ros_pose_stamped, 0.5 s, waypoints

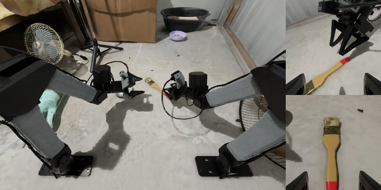R 370 -137 67, 69 56 -46, 63 -78 0, 59. L 328 17 130, 26 -95 -18, -90 -17 -39, 67. Camera -80 -1 545, 64 1 -77, 1 -100 -1
right_pose: {position: {x: 0.3704, y: -0.1365, z: 0.0667}, orientation: {x: -0.805, y: -0.287, z: -0.489, w: 0.173}}
right_gripper: {position: 0.0592}
left_pose: {position: {x: 0.3282, y: 0.0168, z: 0.1304}, orientation: {x: 0.501, y: -0.582, z: 0.577, w: 0.277}}
left_gripper: {position: 0.0668}

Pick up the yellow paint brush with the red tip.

right_pose: {position: {x: 0.3624, y: -0.1394, z: 0.0548}, orientation: {x: -0.814, y: -0.293, z: -0.474, w: 0.163}}
right_gripper: {position: 0.0597}
left_pose: {position: {x: 0.3014, y: 0.0260, z: 0.1549}, orientation: {x: 0.398, y: -0.614, z: 0.626, w: 0.270}}
left_gripper: {position: 0.0770}
